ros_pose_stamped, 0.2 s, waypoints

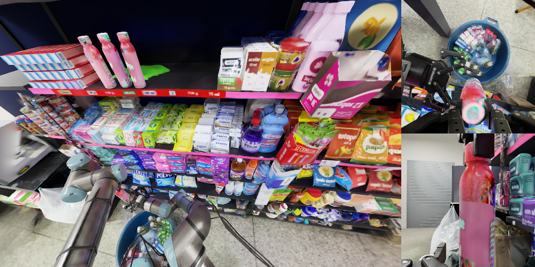R 313 601 896, 14 99 0, 99 -14 0, 87. L 309 596 1023, 0 0 -100, -20 98 0, 33. Camera 80 -16 1773, 69 16 -70, 15 -99 -8
right_pose: {position: {x: 0.3131, y: 0.6013, z: 0.8964}, orientation: {x: -0.533, y: -0.466, z: -0.534, w: 0.463}}
right_gripper: {position: 0.0870}
left_pose: {position: {x: 0.3091, y: 0.5957, z: 1.0229}, orientation: {x: 0.098, y: -0.995, z: 0.000, w: 0.001}}
left_gripper: {position: 0.0328}

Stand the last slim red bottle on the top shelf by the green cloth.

right_pose: {position: {x: 0.3129, y: 0.6012, z: 0.8958}, orientation: {x: -0.532, y: -0.466, z: -0.534, w: 0.463}}
right_gripper: {position: 0.0836}
left_pose: {position: {x: 0.3090, y: 0.5957, z: 1.0231}, orientation: {x: 0.098, y: -0.995, z: 0.000, w: 0.000}}
left_gripper: {position: 0.0002}
